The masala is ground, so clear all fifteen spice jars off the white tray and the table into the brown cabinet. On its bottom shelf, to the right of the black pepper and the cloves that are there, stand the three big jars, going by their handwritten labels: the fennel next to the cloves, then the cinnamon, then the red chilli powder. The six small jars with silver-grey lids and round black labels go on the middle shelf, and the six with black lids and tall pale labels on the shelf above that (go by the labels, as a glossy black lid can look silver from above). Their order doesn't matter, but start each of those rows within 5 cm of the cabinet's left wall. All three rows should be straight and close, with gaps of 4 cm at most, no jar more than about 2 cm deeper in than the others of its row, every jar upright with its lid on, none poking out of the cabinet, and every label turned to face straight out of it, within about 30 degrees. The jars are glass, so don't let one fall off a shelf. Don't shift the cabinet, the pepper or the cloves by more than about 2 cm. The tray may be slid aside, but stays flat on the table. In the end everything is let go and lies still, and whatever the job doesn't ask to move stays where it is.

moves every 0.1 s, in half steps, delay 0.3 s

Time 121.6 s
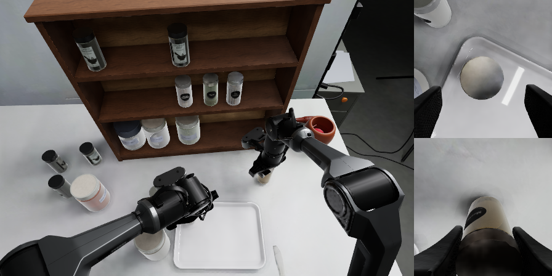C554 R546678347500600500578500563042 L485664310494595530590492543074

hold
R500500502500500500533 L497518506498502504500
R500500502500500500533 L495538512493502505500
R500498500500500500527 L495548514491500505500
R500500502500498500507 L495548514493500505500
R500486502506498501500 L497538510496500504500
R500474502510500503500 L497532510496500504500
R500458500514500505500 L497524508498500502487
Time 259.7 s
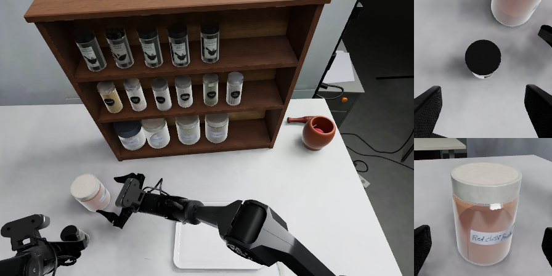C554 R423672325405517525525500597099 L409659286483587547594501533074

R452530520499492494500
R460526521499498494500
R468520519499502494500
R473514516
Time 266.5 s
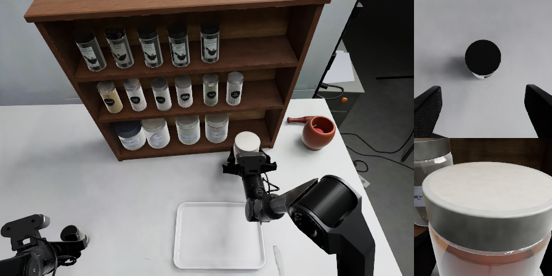C554 R530669363495523597600501505080 L409659286483587547594501533074

R515468515510504501490
R513470513510504501490
R509470511510504503490
R505470509510502501490
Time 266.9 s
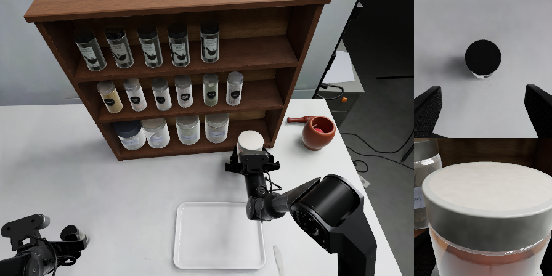C554 R532669364498523597600500502080 L409659286483587547594501533074

R503470508510502501490
R503470508510502501490
R505470509510502503490
R505474507510502503490
R503480506508502501490
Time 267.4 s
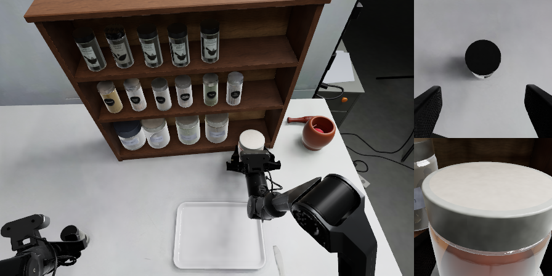C554 R533668364499523597600499501080 L409659286483587547594501533074

R502486504
R500494502
hold
hold
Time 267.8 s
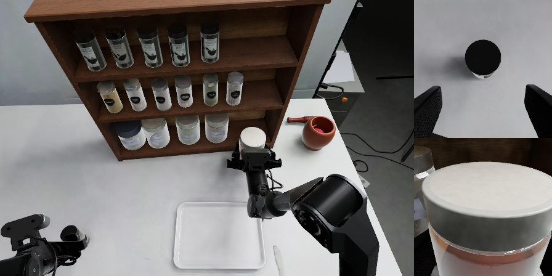C554 R534665365500519598600500500080 L409659286483587547594501533074

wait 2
R500500518 L499482506506502501500
R501498536 L497464510510502501500
R500500548 L497442516516502503500
R495510552 L495430516518500504500
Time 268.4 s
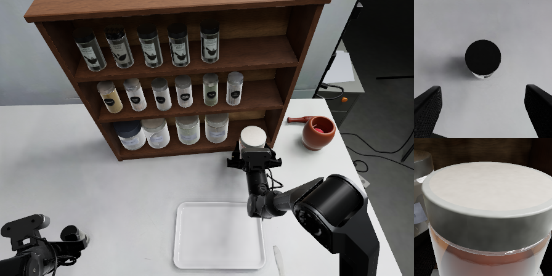C554 R534664366500518598600500500080 L409659286483587547594501533074

R494518546494496497490 L495422516520500506500
R494522540492496497490 L495416516522502506500
R495522534492496497490 L497420516522502506500
R495522534494498497490 L496420518520502506500
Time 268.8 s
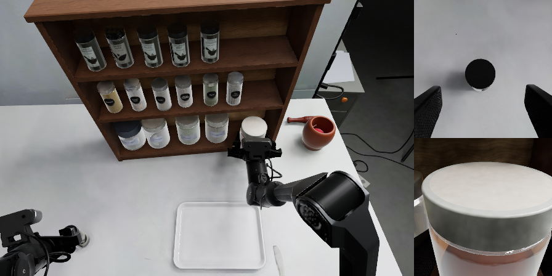C554 R535661374501515599600502499080 L408649289482582555595500532074

R493522536494498497490 L496418518520500506500
R493522534494498497490 L494420518520500506500
R495522536494496497490 L497426516520500504500
R495522536494496497490 L497436512518500504500
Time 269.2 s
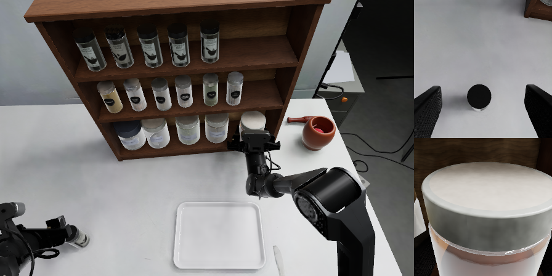C554 R535662380501515599600501499080 L408635293480573565595500530074

R493522532494496497490 L497448510514500503500
R494522526494496497490 L497456508510500503500
R492522521494496499490 L497464506508500503500
R492522517494498499490 L498472504506500503500
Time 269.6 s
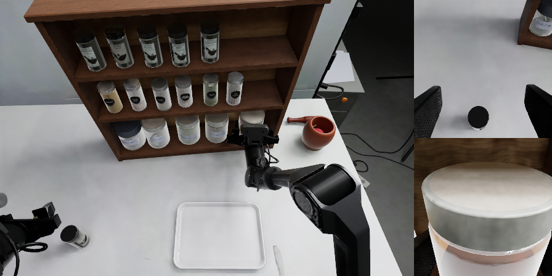C554 R535662386501515599600501499080 L407623296478564573595499530074

R493520513494498499490 L498480504
R493524511494498497490 L498488504
R497526512494498497490 L498496502
R497532510494498497490 L496502502
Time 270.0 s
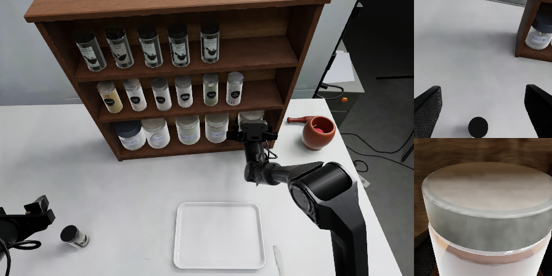C554 R535663390500515599600502499080 L407617296477560577596499529074

R495534508494498499490 L496506502
R493530505494498499490 L496504502
R494524501 L496504502
R494518501496498500518 L496504502
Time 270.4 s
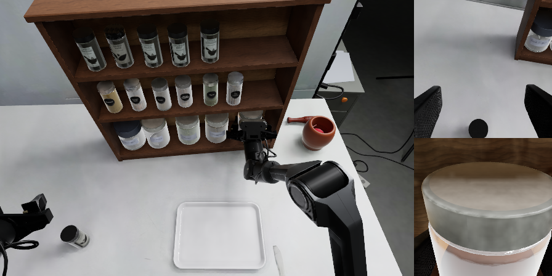C554 R535664392501516599600501499080 L407615296477559577596499529074

R494516499496498500518 L498502502
R496516500496498500515
R496522498494498499500
R496522496492498499500
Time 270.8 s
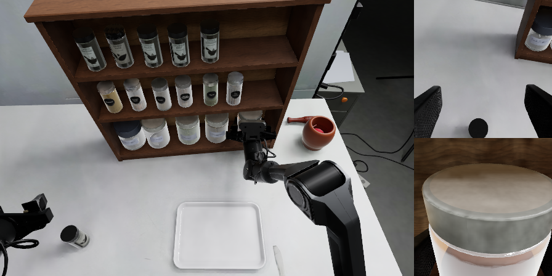C554 R535666393501516599600501499088 L407615297477560577596499529074

R498522496492498499500
R498520496494498499500
R498516498
R500510498
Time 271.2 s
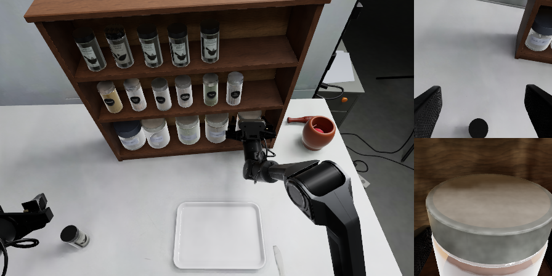C554 R534665393500515599600501499096 L407615297477560577596499529074

R500506498
hold
hold
hold
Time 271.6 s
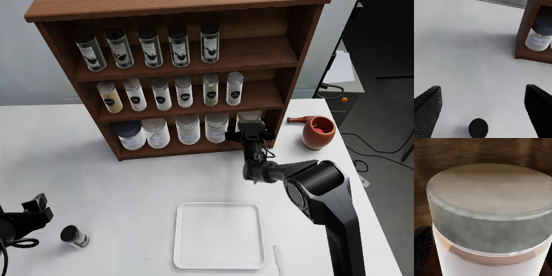C554 R534667393500517598600500500096 L407615297477560577596499529074

R503500492
R501500484
R500496474
R499486470
R497474462
R494470455506500503500
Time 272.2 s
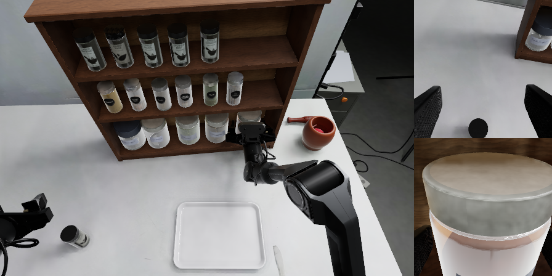C554 R535670391500520598600500500096 L407615297477560577596499529074

R494472449506500503500
R497474446506502503500
R499474444506502503500
R499474442506502503500
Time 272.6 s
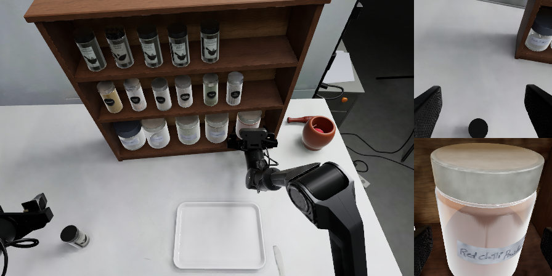C554 R535670386500521598600499501096 L407615297477560577596499529074

R498476456508502503500
R497476470508502503500
R482478476506496503500
R468480475506492503500
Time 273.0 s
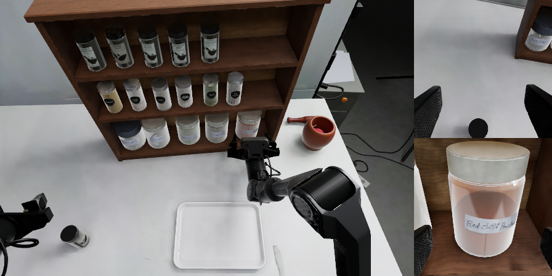C554 R535669375499521598600499501096 L407615297477560577596499529074

R447482469506486503500
R429482466506480503500
R419482463506476503478
R415482462506474503478
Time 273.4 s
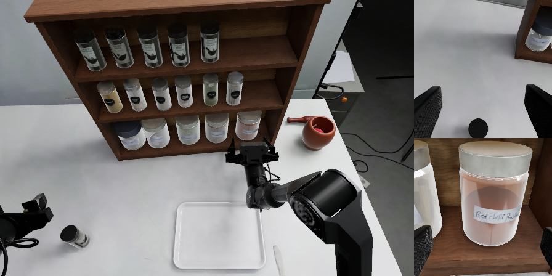C554 R532668371497521598600499503096 L407615297477560577596499529074

R415484460506474503488
R417486460506474505500
R417488458506474505500
R418490457504472502500
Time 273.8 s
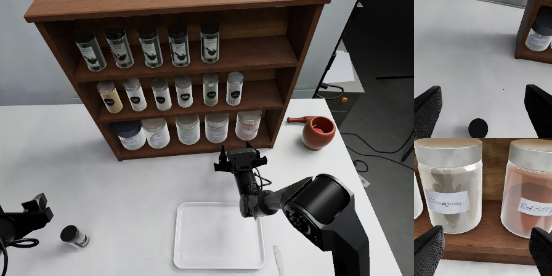C554 R520668365484521597599500516075 L407615297477560577596499529074

R420494457504472502500
R420498455504474502500
R420500453502474502500
R420502451502474500500
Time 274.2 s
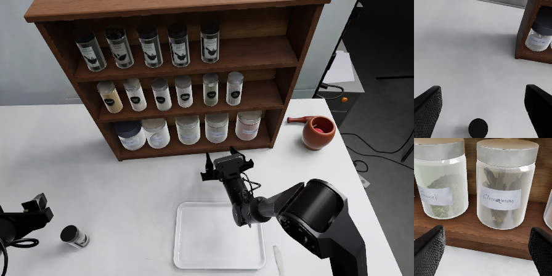C554 R507668359470520593595501531074 L407615297477560577596499529074

R420500453502474502500
R418500453502472502500
R416500450502472502500
R416502450502472502500
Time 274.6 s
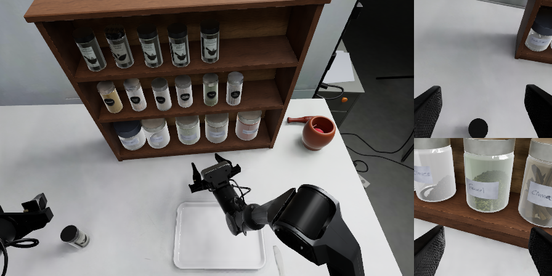C554 R495669351457520588590501544074 L407615297477560577596499529074

R416502448502474502500
R418502449502474502500
R418502449502474502500
R420500449502474504500
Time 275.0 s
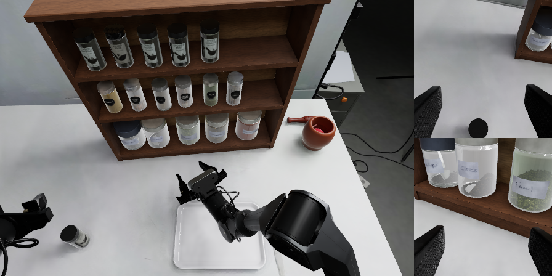C554 R482670344444519580582502557074 L407615297477560577596499529074

R418500447502472504500
R420500447502472504500
R419500445502474504500
R419500445504474504500
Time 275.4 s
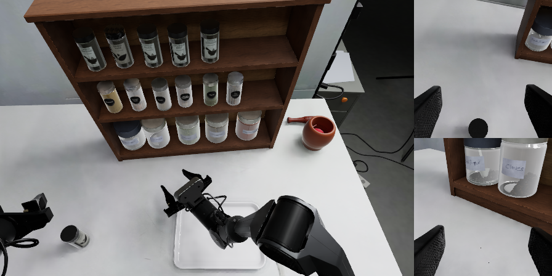C554 R470671336433519572573502568074 L407615297477560577596499529074

R421498445504474504500
R421498445504474504500
R421496445504474504500
R421496445503474506500
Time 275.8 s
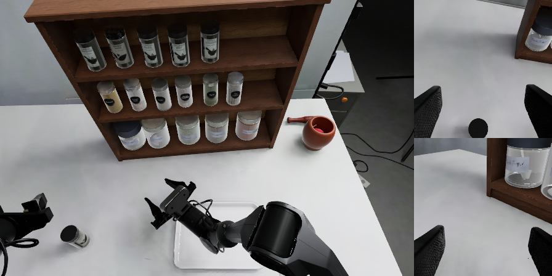C554 R460672328424518563564503577074 L407615297477560577596499529074

R423496443503474506500
R423494441503476506500
R423494439504476504500
R423494439504476504500
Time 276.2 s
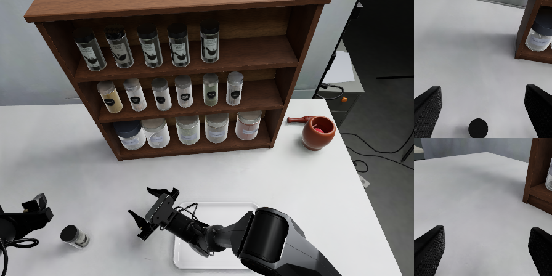C554 R448673320416515551552503585074 L407615297477560577596499529074

R425494439503476506500
R427494437503476506500
R431494438503476506500
R441492445504480504500
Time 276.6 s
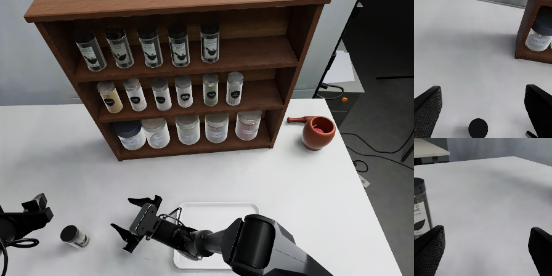C554 R435673311409513539539502592074 L407615297477560577596499529074

R450492453504484504500
R457492462504486504500
R465492467504488504500
R470492471502490504500
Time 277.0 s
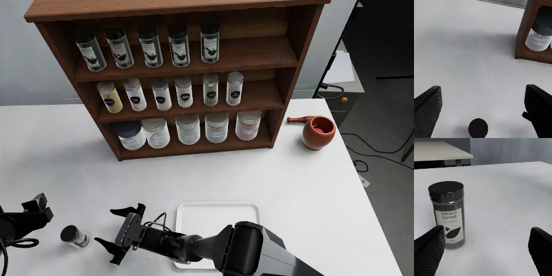C554 R426674303405511528529502596074 L407615297477560577596499529074

R474492476502492504500
R478492478502494504500
R482492482
R481492484
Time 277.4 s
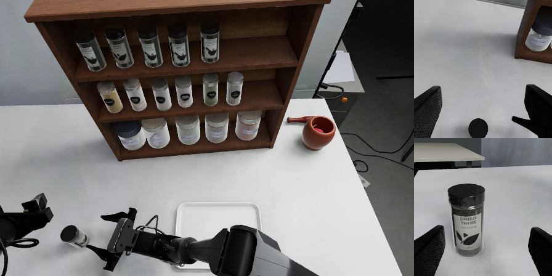C554 R420674298403509522522501597074 L407615297477560577596499529074

R479494484502496502500
R477494484
R483492488
R489490489
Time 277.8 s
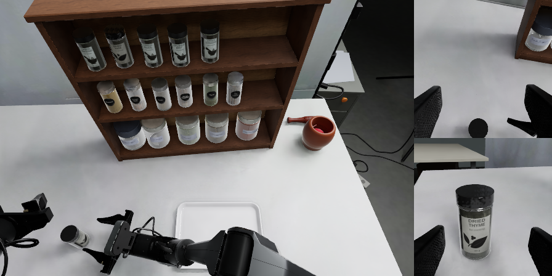C554 R418675296402509520521500598074 L407615297477560577596499529074

R491490491
R493490491
R493488491
R493488491
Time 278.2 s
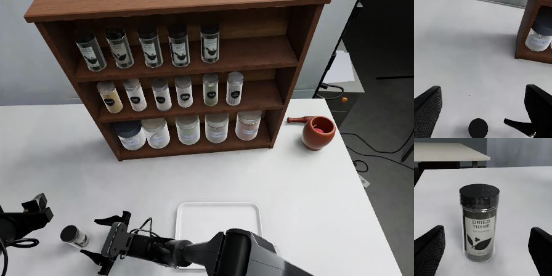C554 R417675296402509520520500598074 L407615297477560577596499529074

R493490493
R496492496
R498496500
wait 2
R484508503
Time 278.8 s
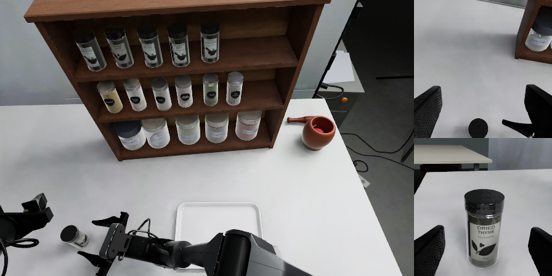C554 R416674295402508519519500598074 L407615297477560577596499529074

R468518503
R457524504
R455528504
R459522504
R463516507
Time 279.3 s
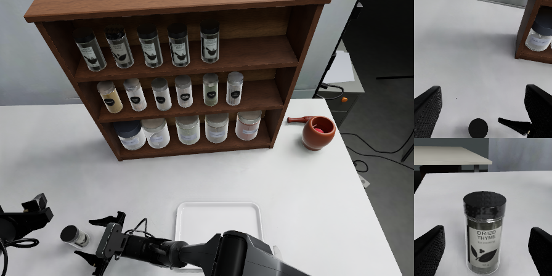C554 R412675295402507519519500598074 L407615297477560577596499529074

R471512505
R475510506
R482508504498500500486
R486506503498500500486
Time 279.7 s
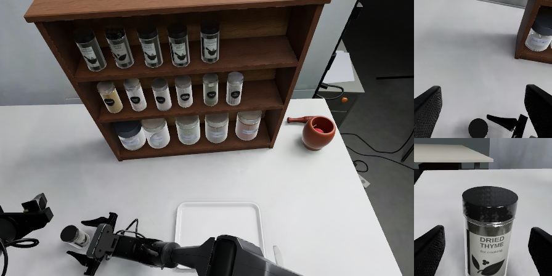C554 R405678296402507519519499598074 L407615297477560577596499529074

R492504501498500500488
R496504500500500500494
R498502500500498500492
R498502500500498500494
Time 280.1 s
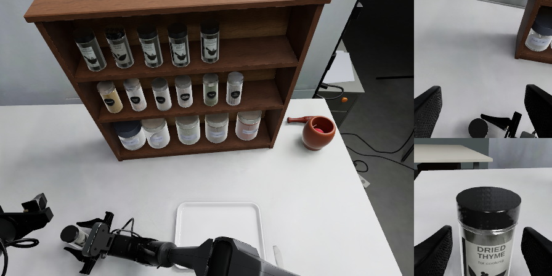C554 R402679297402507519519500598061 L407615297477560577596499529074

R498500500500500500460
R498498500500500500460
R500500500500500500460
R500500502500500500460
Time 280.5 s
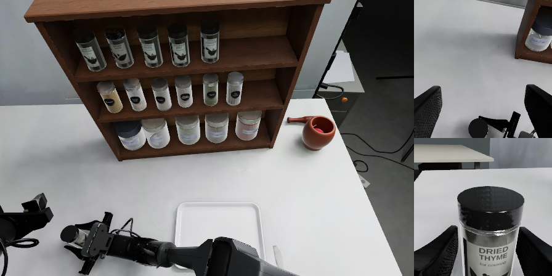C554 R402680296402507518518500598046 L407615297477560577596499529074

R500482502500500500460
R500466500
R504452502
R505438507
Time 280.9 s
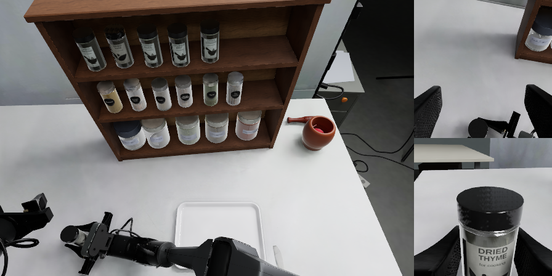C554 R402680296402507518518500598042 L407615297477560577596499529074

R520420524498500498490
R533412539499502494490
R554404565497506490490
R567400582497510490490
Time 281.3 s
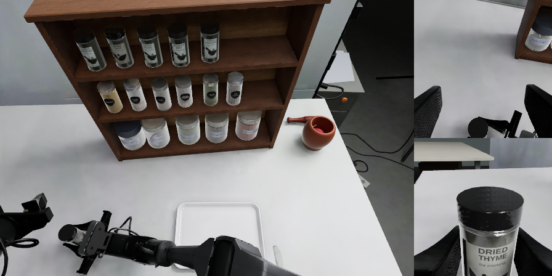C554 R402676296402510518518500598042 L407615297477560577596499529074

R579400585495512490490
R585400582495512490490
R590404576497514490490
R590406572497516492490
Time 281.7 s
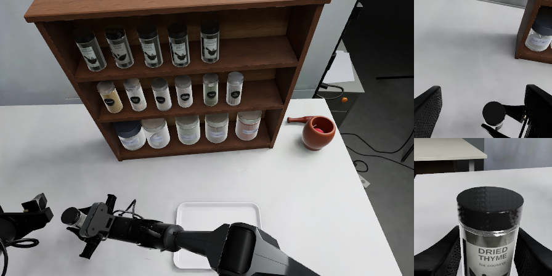C554 R410662305404517521521501598042 L407615297477560577596499529074

R592408568497518494490
R594408567497520494490
R599408565498522496490
R599408563498524496490
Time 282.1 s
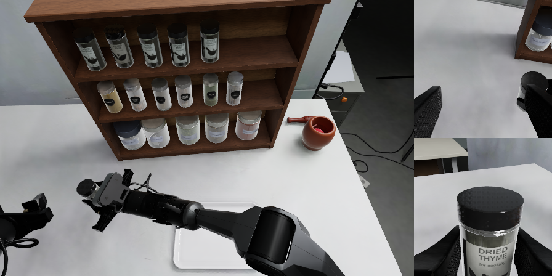C554 R424647317407523528529502596042 L407615297477560577596499529074

R601408561500526498490
R601410561500528498490
R605412560500530498490
R607414558500532500490
